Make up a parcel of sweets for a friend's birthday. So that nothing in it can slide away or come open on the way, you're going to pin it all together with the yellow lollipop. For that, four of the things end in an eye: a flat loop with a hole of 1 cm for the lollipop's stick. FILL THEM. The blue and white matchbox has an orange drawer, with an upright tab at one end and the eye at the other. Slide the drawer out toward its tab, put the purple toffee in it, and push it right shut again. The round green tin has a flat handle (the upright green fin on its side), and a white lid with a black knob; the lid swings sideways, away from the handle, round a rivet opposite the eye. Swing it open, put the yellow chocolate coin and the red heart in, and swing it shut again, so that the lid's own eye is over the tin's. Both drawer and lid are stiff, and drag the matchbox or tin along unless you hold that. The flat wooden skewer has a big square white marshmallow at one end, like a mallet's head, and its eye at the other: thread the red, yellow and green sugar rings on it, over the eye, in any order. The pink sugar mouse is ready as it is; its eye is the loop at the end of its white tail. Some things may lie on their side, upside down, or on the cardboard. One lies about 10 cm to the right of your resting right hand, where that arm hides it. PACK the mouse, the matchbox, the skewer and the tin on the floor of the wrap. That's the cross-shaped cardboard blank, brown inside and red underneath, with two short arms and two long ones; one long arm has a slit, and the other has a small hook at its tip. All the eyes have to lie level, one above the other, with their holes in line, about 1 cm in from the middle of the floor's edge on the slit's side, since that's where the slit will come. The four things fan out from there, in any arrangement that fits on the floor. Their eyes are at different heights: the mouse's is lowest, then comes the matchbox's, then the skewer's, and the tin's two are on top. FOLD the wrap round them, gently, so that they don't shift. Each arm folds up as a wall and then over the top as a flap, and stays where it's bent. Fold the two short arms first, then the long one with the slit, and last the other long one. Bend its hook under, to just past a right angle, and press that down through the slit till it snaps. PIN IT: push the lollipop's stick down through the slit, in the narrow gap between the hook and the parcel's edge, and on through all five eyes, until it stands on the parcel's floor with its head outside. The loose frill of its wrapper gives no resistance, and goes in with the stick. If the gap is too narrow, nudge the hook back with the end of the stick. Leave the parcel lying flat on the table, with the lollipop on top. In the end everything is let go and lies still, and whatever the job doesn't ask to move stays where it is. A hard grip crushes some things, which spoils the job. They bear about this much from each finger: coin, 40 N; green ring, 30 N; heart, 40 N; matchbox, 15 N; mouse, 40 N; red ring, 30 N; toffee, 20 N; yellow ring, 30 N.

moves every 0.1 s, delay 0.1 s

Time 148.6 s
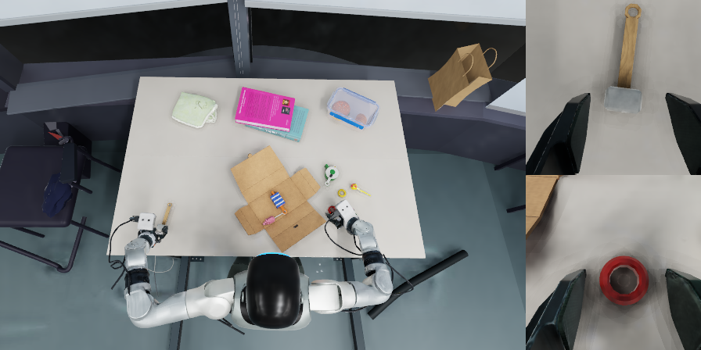C571 R571768309457568560581501558053e587716240 L409756291505582556600499492053e426697228

hold
hold
R500500500500500501471
R500500500500500501471
R501499500500501500482
R501499500500501500493
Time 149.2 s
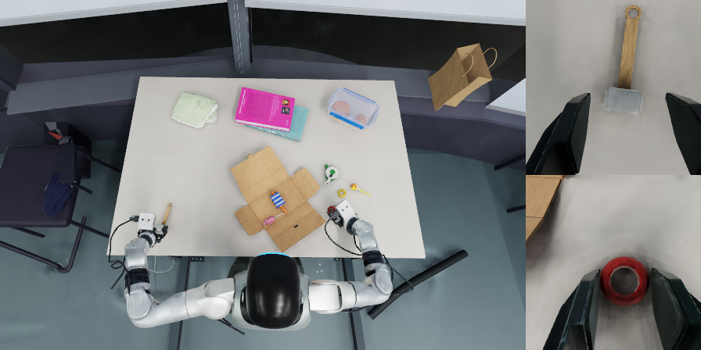C571 R570768309456567559581502559033e587716240 L409756291505582556600499492053e426697228

R501499500500500500493
R501500499500500500493
hold
L499508499500505500500
L499514499500509500500
L497519497499511500500
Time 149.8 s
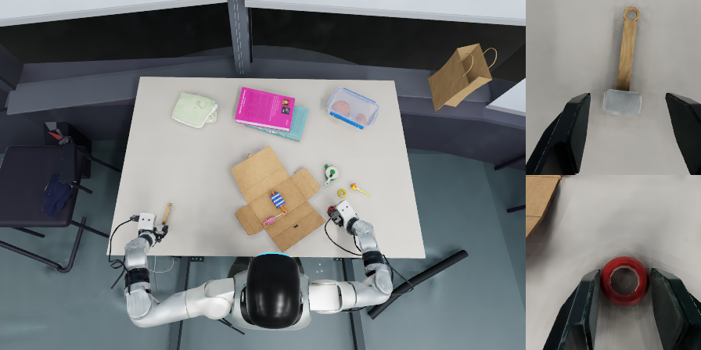C571 R571768309456567559581501558033e587716240 L409757292507582557599499489053e425697229

L496516494497507501500
L497515493497504501500
L498513494498502501500
L498512496
L498512495
